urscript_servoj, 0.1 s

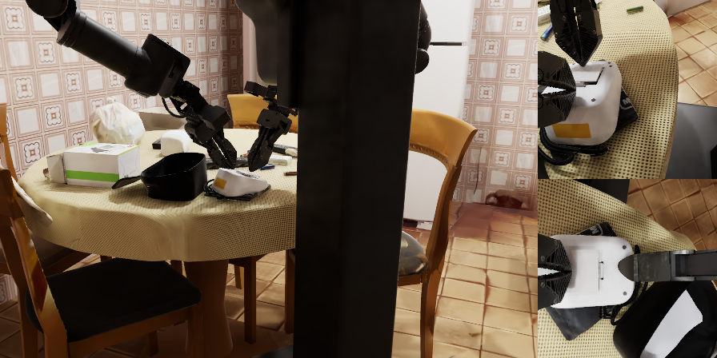R joints -12 -40 67 -128 19 51 48, 181 10 61, -7 50 -87, 99 16 1, 0. L joints -56 69 -121 -132 -62 7 -24, 167 82 81, 12 -55 -82, -12 82 -57, 0. Camera -1059 612 435, 85 -45 -28, -46 -89 0
servoj([-0.2055, -0.6899, 1.1625, -2.2303, 0.3335, 0.8971, 0.8336]) # right
rq_move(255) # right
servoj([-0.9798, 1.2020, -2.1133, -2.2999, -1.0902, 0.1272, -0.4222]) # left
rq_move(255) # left

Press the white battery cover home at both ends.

servoj([-0.2024, -0.6874, 1.1637, -2.2060, 0.3326, 0.8761, 0.8228]) # right
servoj([-0.9796, 1.2035, -2.1142, -2.2985, -1.0881, 0.1281, -0.4293]) # left
